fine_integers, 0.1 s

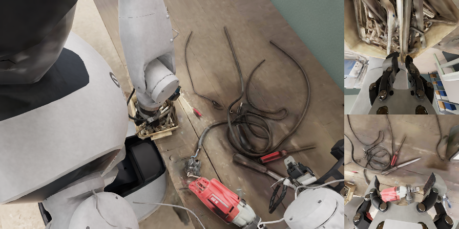R 460 -348 220, 55 14 -82, 26 -97 1, 120. L 159 -6 68, -23 -8 -97, 32 -95 0, 16. Camera 145 -233 775, 14 30 -94, 91 -42 0
46023,-34784,22010,-29066,-3922,-9142,12020,15863,-598,6818,30366,4908,-3784,1554

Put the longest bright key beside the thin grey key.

46023,-34784,22011,-29066,-3922,-9143,12020,15765,-503,6228,30399,4900,-3754,1614
